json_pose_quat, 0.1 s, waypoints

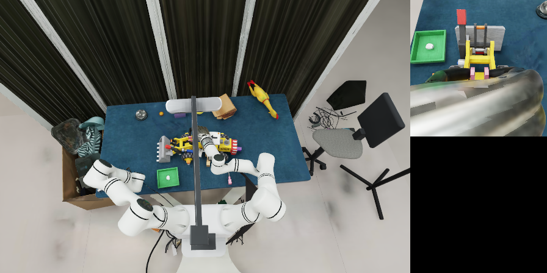R 446 57 156, -1 72 -70, 100 1 0, 24, tips -5 92 120, -20 114 148, -18 82 83, -33 77 73, -53 77 67. L 342 527 92, 74 3 -67, -5 100 0, 26, tips -5 93 136, 14 116 159, 19 77 104, 39 77 99, 54 76 80. Camera -154 7 1356, 45 -3 -89, -6 -100 0
{"right": {"position": [0.446, 0.057, 0.156], "rotation": [0.278, -0.647, -0.656, -0.273], "gripper": 0.024, "thumb": [-0.005, 0.092, 0.120], "index": [-0.020, 0.114, 0.148], "middle": [-0.018, 0.082, 0.083], "ring": [-0.033, 0.077, 0.073], "little": [-0.053, 0.077, 0.067]}, "left": {"position": [0.342, 0.527, 0.092], "rotation": [0.407, -0.020, 0.913, 0.010], "gripper": 0.026, "thumb": [-0.005, 0.093, 0.136], "index": [0.014, 0.116, 0.159], "middle": [0.019, 0.077, 0.104], "ring": [0.039, 0.077, 0.099], "little": [0.054, 0.076, 0.080]}}

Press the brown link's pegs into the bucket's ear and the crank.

{"right": {"rotation": [0.271, -0.649, -0.656, -0.272], "gripper": 0.000, "thumb": [-0.006, 0.091, 0.121], "index": [-0.020, 0.113, 0.147]}, "left": {"position": [0.335, 0.529, 0.087], "rotation": [0.409, -0.031, 0.912, 0.015], "gripper": 0.034}}
